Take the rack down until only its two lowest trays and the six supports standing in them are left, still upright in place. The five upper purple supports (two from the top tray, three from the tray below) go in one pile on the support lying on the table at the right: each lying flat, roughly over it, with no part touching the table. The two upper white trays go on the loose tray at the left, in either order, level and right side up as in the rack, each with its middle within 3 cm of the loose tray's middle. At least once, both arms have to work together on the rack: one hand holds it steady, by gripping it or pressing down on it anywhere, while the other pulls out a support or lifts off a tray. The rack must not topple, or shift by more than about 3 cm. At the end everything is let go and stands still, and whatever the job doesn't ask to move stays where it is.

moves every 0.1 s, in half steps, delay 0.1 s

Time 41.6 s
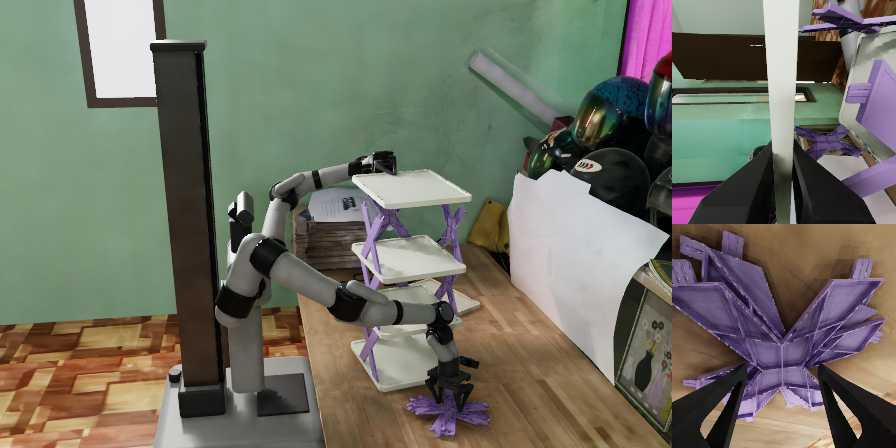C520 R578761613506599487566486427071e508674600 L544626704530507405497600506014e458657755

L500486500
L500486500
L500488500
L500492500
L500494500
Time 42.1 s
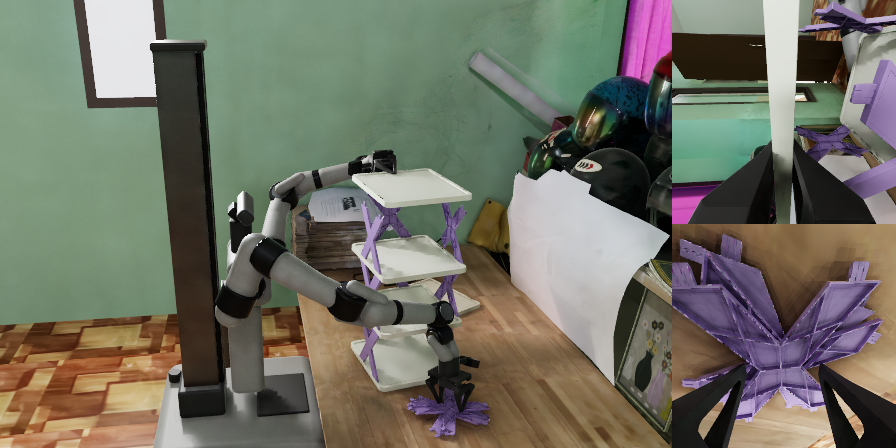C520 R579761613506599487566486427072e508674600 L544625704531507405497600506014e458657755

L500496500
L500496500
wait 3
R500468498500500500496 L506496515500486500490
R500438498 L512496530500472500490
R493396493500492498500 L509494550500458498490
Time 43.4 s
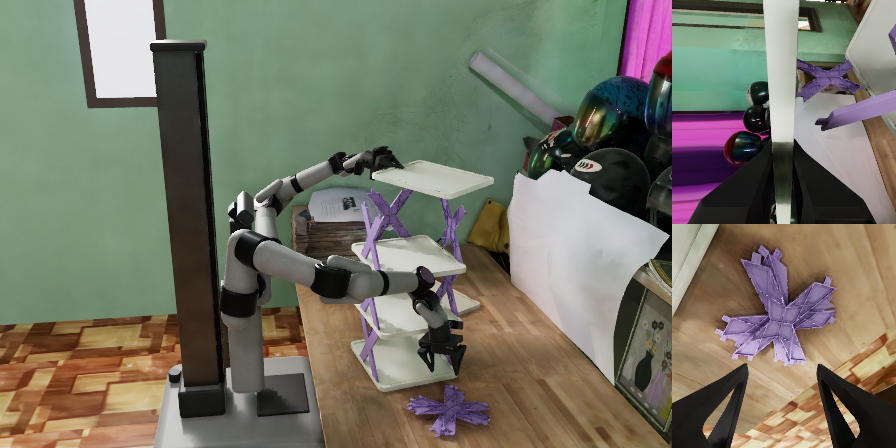C520 R572733613517598491586481452068e496652586 L553625721577509437492600503014e443667761

R455402458494444485500 L515492567500440500490
R455402463496442483500 L513490564502440498490
R451406461496444485500 L515490565502442498490
R449408459494444487500 L515492565502442500490
R449408461494444485500 L518492563504442501490
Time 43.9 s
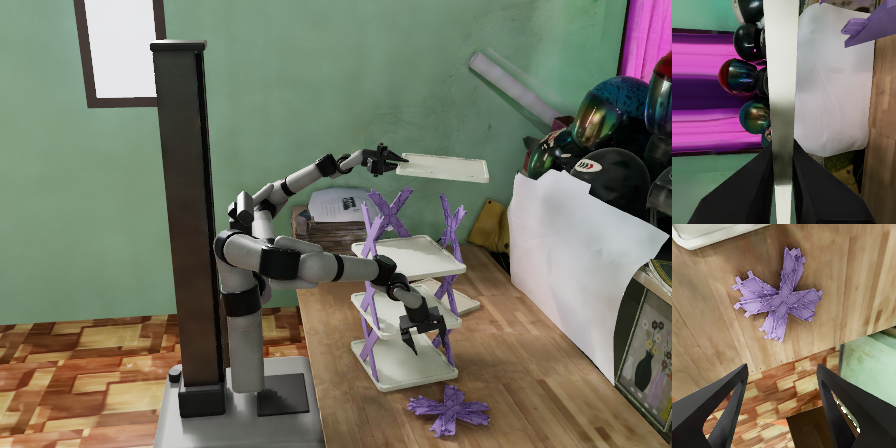C520 R561710605532595501594468505068e468636571 L558624741599510487490599497014e439670762

R449410463496444485500 L517490553506442503490
R447414460496444487500 L520496547506444503490
R447416460494444487500 L520502547506444503490
R451416461494446487500 L523546550501446508490
R455410461496446485500 L526582546498452514490
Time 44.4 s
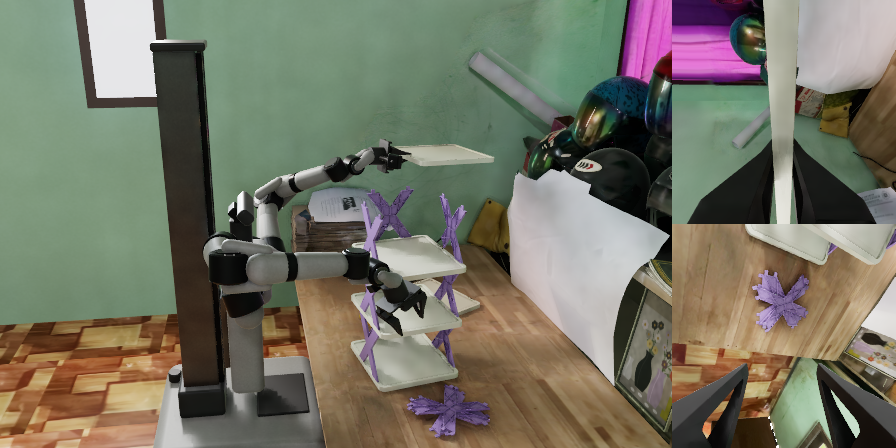C520 R547689599538591518573458555068e443635564 L562624759591510541492599493014e445662759

R452414465496444485500 L522614527496470516490
R450418465494444487500 L517636510496486518490
R450418485494446483500 L512642502494496515490
R451418505497448477500 L508640501492500515490
R453430552500458468500 L506640499490502513490
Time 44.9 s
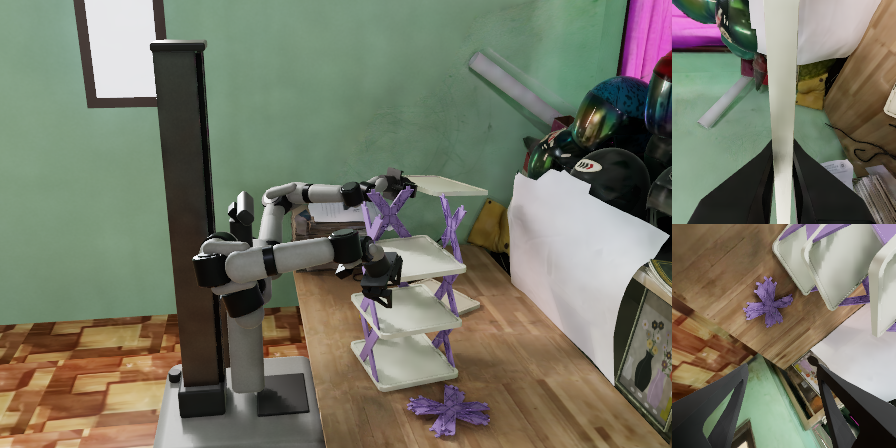C520 R534666594538585535528453584068e436636562 L567654765578524557481597485014e452663758

R458434585505470460500 L505634497492502511490
R462448616508484459500 L504634499492500513490
R475460622512498457500 L505636497492500513490
R475470626514500459500 L507636493492502513490
R477474622513502461500 L506634497490502513490e512522498
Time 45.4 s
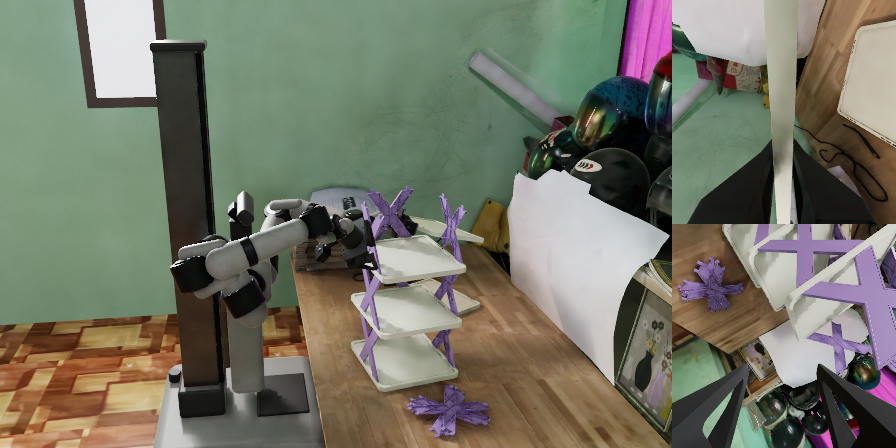C520 R525653621557566549493445583068e425638562 L568689765575537555471593478014e453674759

R478470618511502461500 L506626497490502513490e514514498
R478474614511502463500 L508614497494502511490
R484480589508502471500 L508582497497502506490
R486486571505500478500 L505568495495502505490
R495492536504500488500 L503536494
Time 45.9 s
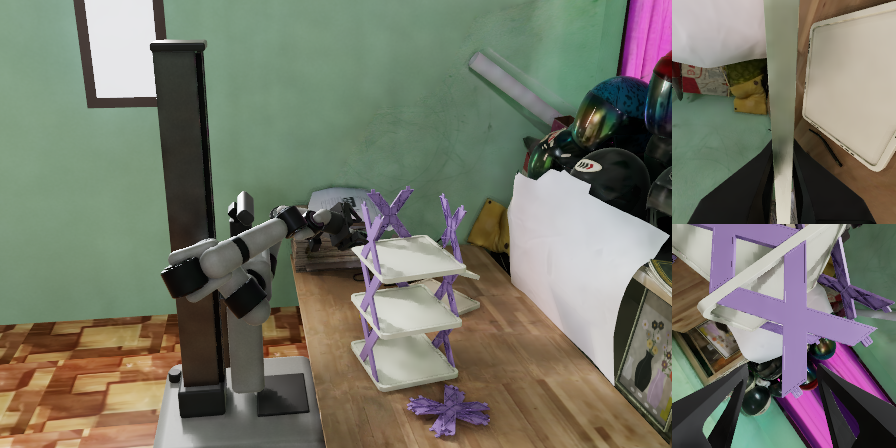C520 R520646648574541553476441577068e420641563 L569717766571547552463588472014e457679758

R501498510 L503508496
R505500497 L504494499
R503500496 L505492497
R503500496 L505492497
R504500499 L503494496
R504498499 L503494496
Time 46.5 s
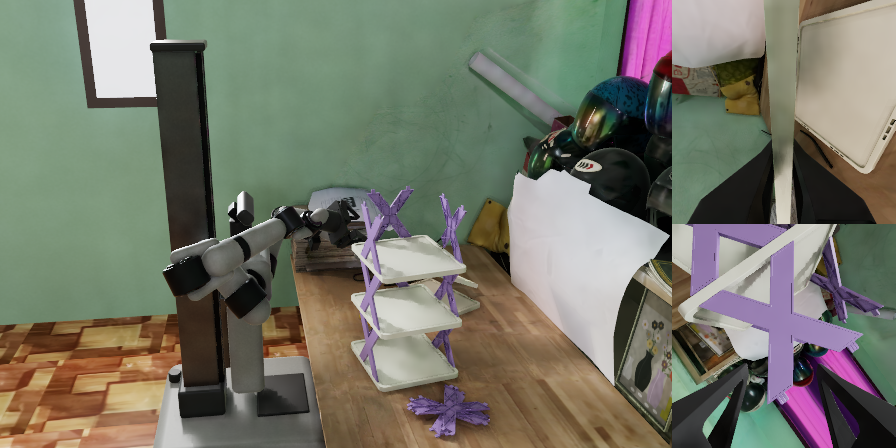C520 R519646651575538554474441577068e421640563 L568721766570549551461587470014e458679758

L503494496
L502494498
L502496498
hold
hold
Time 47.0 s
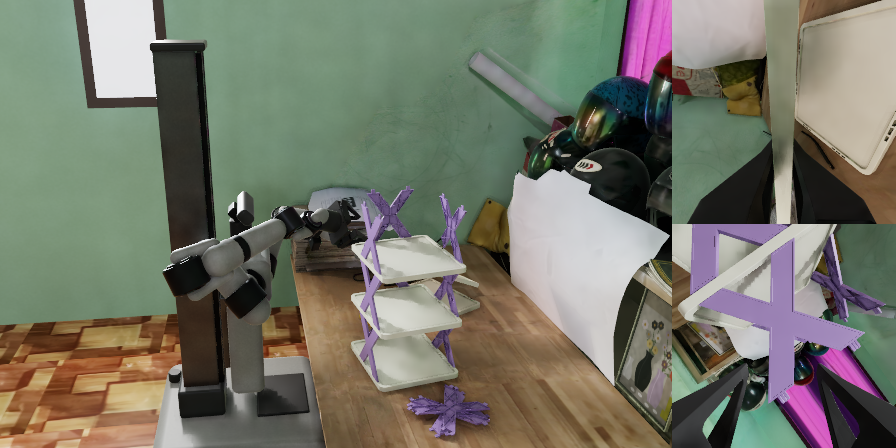C520 R520646651575538554474441577068e421640563 L569721765571548551461587471014e458679758

L497526495
L495554493502500502490
L493576495
L492574497
L496552497
L496542499
